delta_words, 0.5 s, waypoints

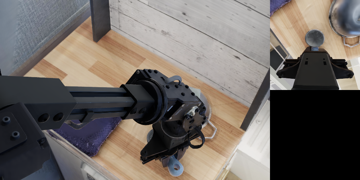R 53 544 238, -2 100 -1, 88 2 48, 18. Camera 576, 0 83 55, 100 0 0

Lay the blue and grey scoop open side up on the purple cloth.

R right 3 up 18 away 3 tipaway 1 tipright 2 close 10
